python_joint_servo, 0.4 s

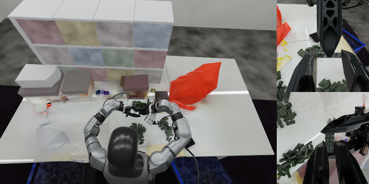R joints -85 -61 61 20 14 -56 59, 295 -43 237, 4 70 -71, 14 70 70, 11. L joints -69 43 -40 11 -51 27 -63, 294 -36 229, -14 -96 -25, -99 13 7, 33. Camera -110 -48 1073, 55 3 -83, 7 -100 1
right.servo_j([-1.478, -1.070, 1.060, 0.345, 0.251, -0.969, 1.035])
right.gripper.move(0.011)
left.servo_j([-1.202, 0.758, -0.703, 0.188, -0.892, 0.463, -1.092])
left.gripper.move(0.033)

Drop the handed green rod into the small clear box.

right.servo_j([-1.477, -1.070, 1.058, 0.343, 0.251, -0.969, 1.036])
right.gripper.move(0.000)
left.servo_j([-1.198, 0.761, -0.710, 0.178, -0.889, 0.464, -1.084])
left.gripper.move(0.000)
